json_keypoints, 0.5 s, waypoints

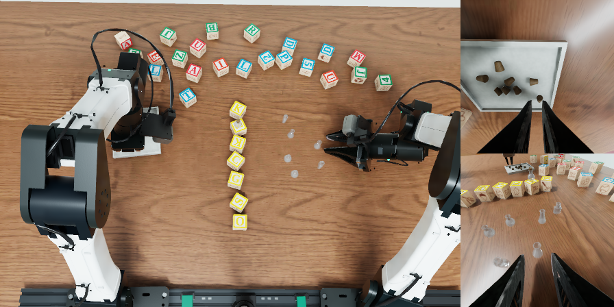R 349 -201 31, 21 88 -43, 97 -23 -1, 34. L 349 262 31, -4 20 -98, -99 -11 1, 16. Camera 20 42 877, 34 -1 -94, 0 -100 2
{"right": {"points": [324.2, -307.0, 82.2, 322.6, -195.1, 31.2, 374.9, -207.7, 30.5]}, "left": {"points": [353.6, 238.6, 149.0, 331.5, 260.5, 31.7, 367.0, 264.5, 31.2]}}

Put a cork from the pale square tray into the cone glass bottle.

{"right": {"points": [326.1, -297.4, 71.2, 324.5, -185.6, 20.0, 376.8, -197.8, 19.9]}, "left": {"points": [347.1, 235.3, 142.9, 325.1, 257.5, 25.6, 361.5, 261.0, 25.1]}}
